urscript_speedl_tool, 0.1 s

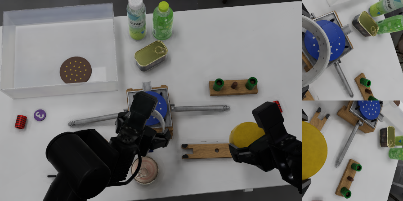R 235 865 208, -31 82 49, 85 0 53, 88. L -7 897 255, 29 77 57, 90 -1 -43, 99. Camera 1034, 0 94 33, 100 0 0

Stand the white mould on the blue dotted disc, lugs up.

speedl(in_tool([0.000, 0.000, 0.000, 0.00, 0.00, 0.00]), a=5) # right
rq_move(68) # right
speedl(in_tool([0.064, -0.080, 0.059, 0.03, -0.01, 0.13]), a=5) # left
rq_move(53) # left
